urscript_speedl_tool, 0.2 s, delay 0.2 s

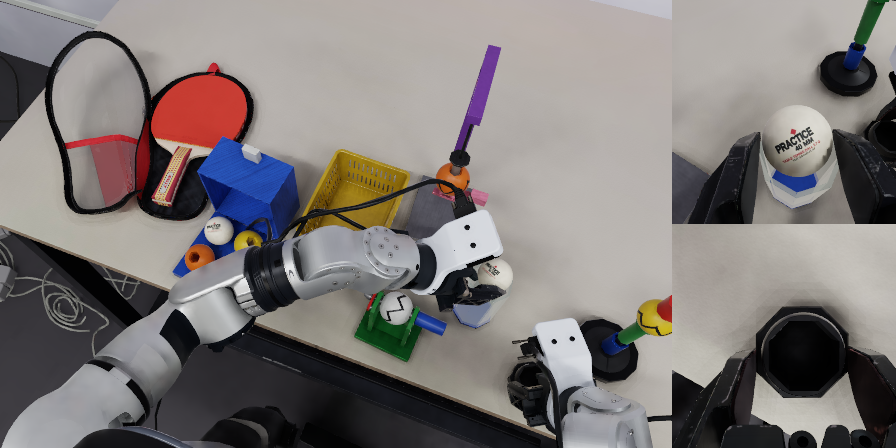R 244 674 138, -7 90 42, 99 1 15, 50. L 180 571 244, 85 51 15, 17 0 -98, 42. Camera 687, 0 88 48, 100 0 0

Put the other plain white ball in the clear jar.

speedl(in_tool([0.001, 0.003, 0.001, 0.00, 0.00, 0.00]), a=5) # right
rq_move(127) # right
speedl(in_tool([-0.003, -0.001, 0.002, 0.00, 0.00, 0.00]), a=5) # left
rq_move(95) # left
